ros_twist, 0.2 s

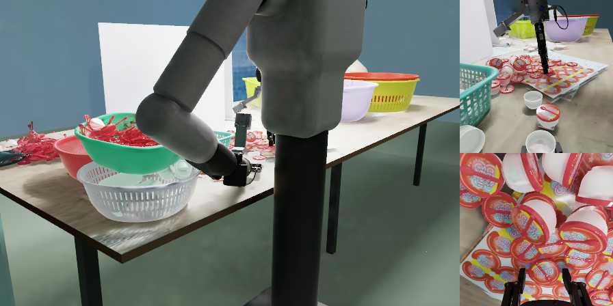R 329 -367 35, -18 4 -98, 31 -95 -9, 51. L 229 -97 15, 45 -85 -28, -89 -46 -1, 39. Camera -521 867 384, 63 -73 -26, -76 -65 0

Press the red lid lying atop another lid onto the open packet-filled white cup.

right_twist: {linear: {x: -0.001, y: 0.000, z: -0.014}, angular: {x: 0.00, y: 0.00, z: 0.00}}
right_gripper: {position: 0.051}
left_twist: {linear: {x: 0.000, y: 0.000, z: 0.000}, angular: {x: 0.00, y: 0.00, z: 0.00}}
left_gripper: {position: 0.036}
